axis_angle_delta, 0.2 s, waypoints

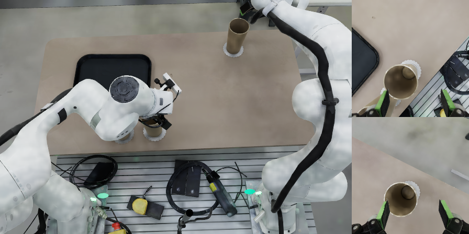R 704 -329 236, 34 27 -90, 50 -87 -7, 87. L 243 56 233, 24 -17 -96, -75 -66 -7, 87. Camera -186 -6 1175, 41 0 -91, -3 -100 -1

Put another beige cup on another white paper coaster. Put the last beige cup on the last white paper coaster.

done
